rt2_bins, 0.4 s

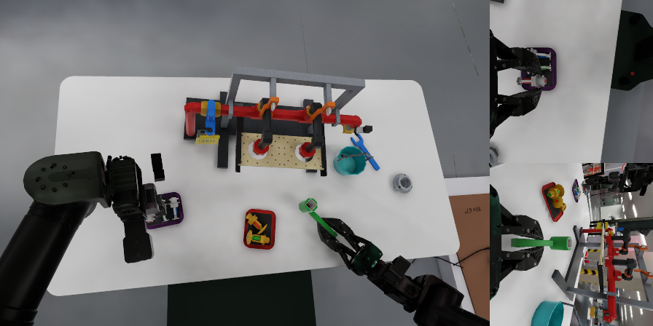R 331 -164 41, 73 63 -25, 65 -76 0, 14. L 380 301 55, -12 -2 -99, -14 99 -1, 29. Camera 306 191 850, 24 -17 -95, -7 -98 16

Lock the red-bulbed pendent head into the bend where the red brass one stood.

0 115 145 135 128 128 107 255 118 111 146 100 138 143 232
